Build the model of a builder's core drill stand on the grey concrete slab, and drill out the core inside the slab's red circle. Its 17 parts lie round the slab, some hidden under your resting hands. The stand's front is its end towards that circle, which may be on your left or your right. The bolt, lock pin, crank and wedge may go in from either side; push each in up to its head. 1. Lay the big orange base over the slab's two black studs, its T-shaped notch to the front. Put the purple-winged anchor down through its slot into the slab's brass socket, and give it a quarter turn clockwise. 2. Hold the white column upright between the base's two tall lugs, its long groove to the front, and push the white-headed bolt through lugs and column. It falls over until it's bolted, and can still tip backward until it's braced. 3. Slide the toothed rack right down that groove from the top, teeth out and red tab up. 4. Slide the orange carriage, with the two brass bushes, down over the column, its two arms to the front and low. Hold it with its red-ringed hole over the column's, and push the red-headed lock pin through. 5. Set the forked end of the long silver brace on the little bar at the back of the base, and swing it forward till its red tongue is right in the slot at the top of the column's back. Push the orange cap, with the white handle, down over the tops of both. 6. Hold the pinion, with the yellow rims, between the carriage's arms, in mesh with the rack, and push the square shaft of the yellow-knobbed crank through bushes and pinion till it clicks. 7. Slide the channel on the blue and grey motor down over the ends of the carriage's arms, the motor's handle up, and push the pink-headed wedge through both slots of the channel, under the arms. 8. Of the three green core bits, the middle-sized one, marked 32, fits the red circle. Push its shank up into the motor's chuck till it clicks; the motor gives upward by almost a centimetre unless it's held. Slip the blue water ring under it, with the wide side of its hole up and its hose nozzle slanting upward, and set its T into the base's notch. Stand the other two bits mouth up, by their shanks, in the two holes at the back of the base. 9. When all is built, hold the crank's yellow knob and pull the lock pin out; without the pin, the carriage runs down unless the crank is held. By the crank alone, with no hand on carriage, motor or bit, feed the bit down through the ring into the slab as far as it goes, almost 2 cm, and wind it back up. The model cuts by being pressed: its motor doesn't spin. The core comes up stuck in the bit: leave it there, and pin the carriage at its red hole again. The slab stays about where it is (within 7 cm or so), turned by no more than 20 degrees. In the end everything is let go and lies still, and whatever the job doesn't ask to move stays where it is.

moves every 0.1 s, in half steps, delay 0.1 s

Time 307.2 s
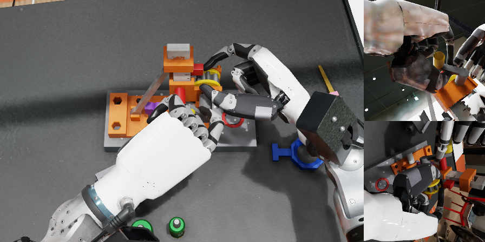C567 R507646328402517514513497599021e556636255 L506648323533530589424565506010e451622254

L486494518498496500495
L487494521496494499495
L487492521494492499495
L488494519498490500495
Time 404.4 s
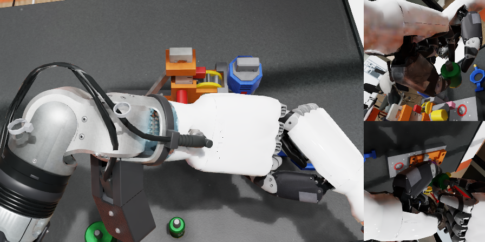C567 R516640300411540521495444582042e575634232 L520642306517590539402509520030e460613266

R496502498
hold
hold
R498500500500500500460
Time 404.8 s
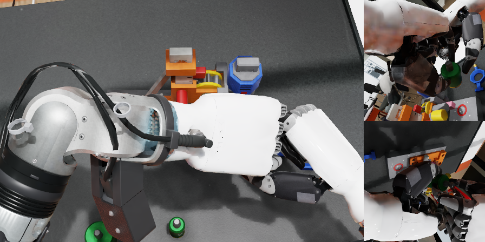C567 R515641300411540521494444583042e574634232 L520642306517590539402509520030e460613266

R498500500500500500460
R500498500500500500473
R500498500500500500473
R500498500500500500473
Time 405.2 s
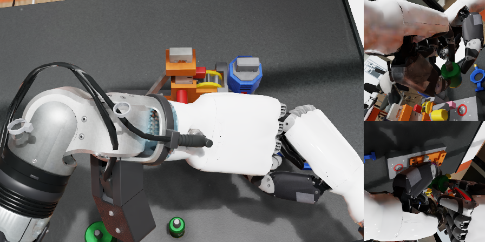C567 R515641299411540521494444583032e574634232 L520642307516590540402509520030e460613266

hold
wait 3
L500500500500500500521
L500500500500500500521
L500500500500500500517
